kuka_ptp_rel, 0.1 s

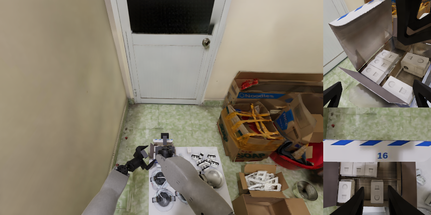R joints -14 -2 39 68 -45 -33 -42, 589 48 123, 55 0 -83, 1 -100 0, 30. L joints 9 15 -20 -50 -4 -31 29, 593 128 88, 66 -70 -27, -75 -61 -25, 89. Torso joints -275. Base. Camera 161 61 985, 66 1 -75, 1 -100 0

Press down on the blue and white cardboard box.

R: PTP_REL {A1 0.64, A2 -0.67, A3 -0.63, A4 2.60, A5 -0.50, A6 -1.65, A7 -1.01}
R: GRIP(30.0)
L: PTP_REL {A1 -0.42, A2 0.09, A3 -0.11, A4 -0.87, A5 -0.21, A6 1.48, A7 -0.31}
